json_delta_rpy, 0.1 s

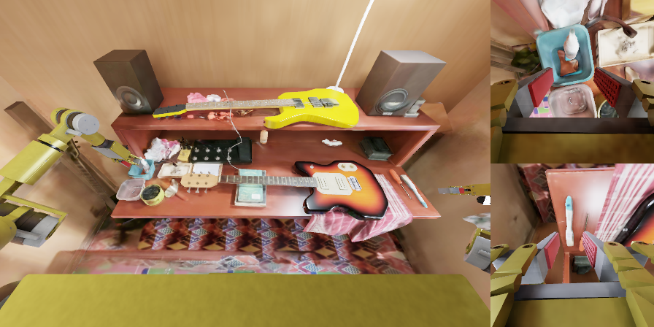R 447 -875 133, 50 0 -87, 1 100 0, 37. L 606 554 116, 26 -3 -97, -14 -99 0, 61. Base. Head 0 49. Camera 62 0 752, 66 0 -75, 0 -100 0

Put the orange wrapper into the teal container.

{"right": {"grip": 0.46}, "left": {"position": {"x": -3.2, "y": -2.0, "z": 9.0}, "rotation": {"roll": 0.0, "pitch": -0.2, "yaw": -0.1}, "grip": 0.74}}
